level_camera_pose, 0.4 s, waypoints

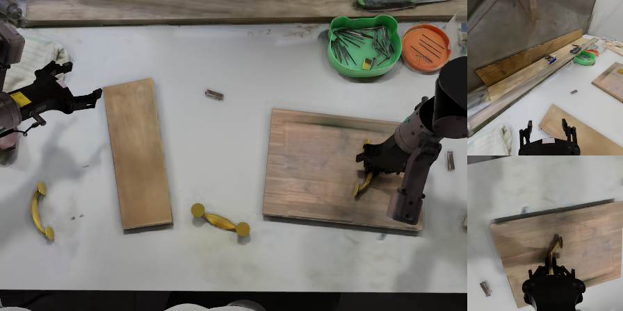R 243 832 193, -20 97 -15, -95 -16 27, 8. L -294 718 330, 53 59 60, 74 2 -67, 71. Camera 866, -3 97 26, 100 3 0
R561708298480597485405484527008 L427680333553559560574502433071

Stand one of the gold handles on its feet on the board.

R561701298479597485405484527000
